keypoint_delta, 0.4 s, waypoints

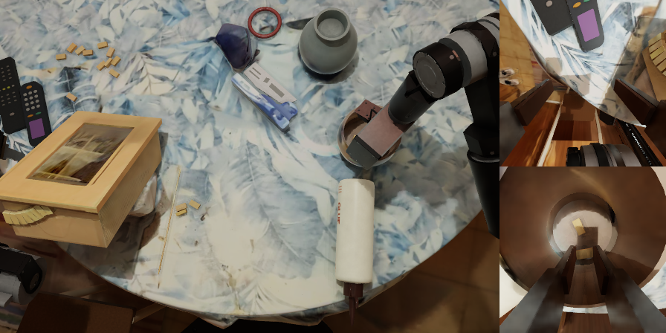R 158 694 175, 0 100 0, 70 -1 71, 19. L -504 648 152, 1 100 -2, 100 -1 -6, 74. Camera 743, -9 98 19, 100 9 0

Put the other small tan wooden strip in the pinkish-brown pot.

R499511500489500487510501509
